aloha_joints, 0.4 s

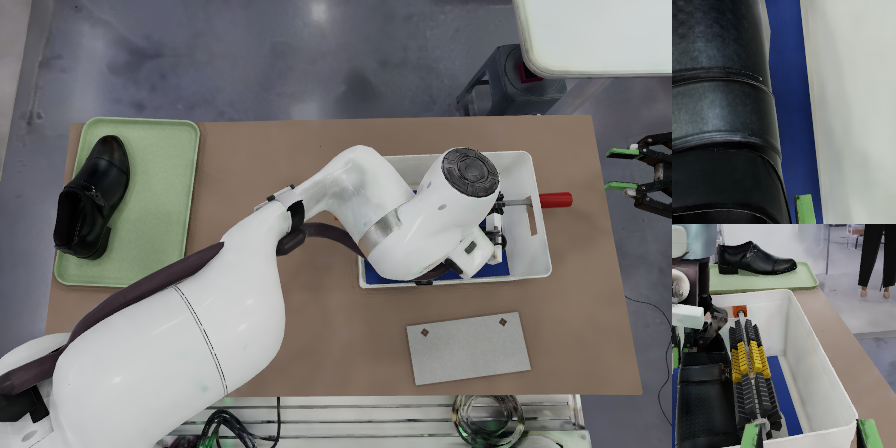R joints -58 18 27 -115 62 86 -136, 538 -458 224, 18 97 -19, 98 -17 8, 50. L joints -34 37 -23 -79 9 108 34, 412 -144 83, -15 4 -99, -99 -1 15, 5. Camera 305 3 847, 23 -1 -97, -2 -100 0
[-0.589, 0.650, -0.405, -1.385, 0.166, 1.887, 0.586, 0.06, -1.020, 0.313, 0.470, -1.999, 1.090, 1.493, -2.379, 0.61]

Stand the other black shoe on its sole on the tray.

[-0.591, 0.611, -0.415, -1.387, 0.155, 1.852, 0.577, 0.00, -1.020, 0.313, 0.470, -1.999, 1.090, 1.493, -2.379, 0.60]
